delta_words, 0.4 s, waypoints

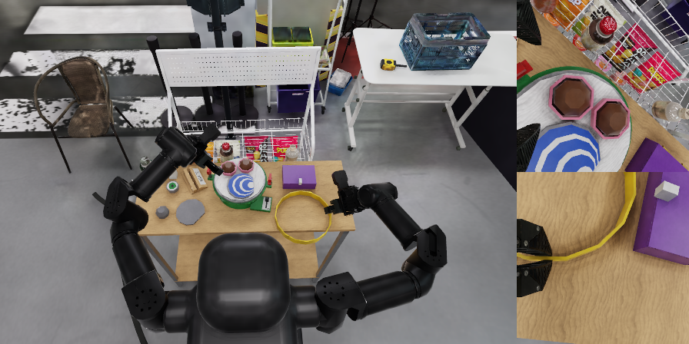R 316 1227 604, -13 94 31, 97 5 24, 4. L -167 1113 758, 34 89 31, 65 1 -76, 88. Camera 1361, 1 84 55, 100 -1 0

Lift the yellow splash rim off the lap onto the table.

R left 1 down 2 tipaway 0 close 4 L right 18 away 1 tipnear 2 cw 2 tipleft 1 open 1
